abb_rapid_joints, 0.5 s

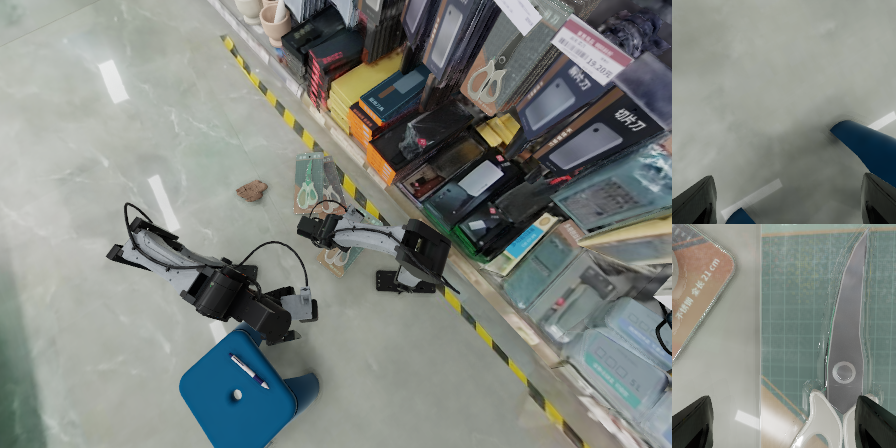R joints 70 91 57 -56 24 108, 155 -86 61, 38 -14 -91, -59 -80 -12, 69. L joints -115 80 90 -71 -1 -38, -133 14 261, -19 -44 -88, -95 -16 28, 72. Camera -108 -102 957, 31 4 -95, 5 -100 -3
T_ROB_R: MoveAbsJ [69.9,91.2,57.1,-55.7,23.9,107.8], vmax, fine, tool0;
T_ROB_R: g_MoveTo 69.4;
T_ROB_L: MoveAbsJ [-114.6,80.3,89.8,-70.8,-0.8,-37.6], vmax, fine, tool0;
T_ROB_L: g_MoveTo 71.9;

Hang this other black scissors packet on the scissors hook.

T_ROB_R: MoveAbsJ [69.9,91.2,57.0,-59.8,25.7,107.9], vmax, fine, tool0;
T_ROB_R: g_MoveTo 72.1;
T_ROB_L: MoveAbsJ [-114.5,77.6,92.5,-71.8,-0.2,-37.3], vmax, fine, tool0;
T_ROB_L: g_MoveTo 72.1;
